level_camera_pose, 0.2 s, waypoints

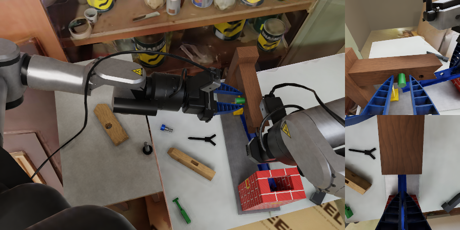R 216 663 187, -3 99 16, 99 2 10, 4. L 164 637 323, 97 26 1, 1 1 -100, 30. Camera 775, 0 91 41, 100 0 0
R554666297497599516599502510004 L541659331597526501501501400030

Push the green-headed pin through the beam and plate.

R554666297497599516599502510000 L541659331597526502501501400000
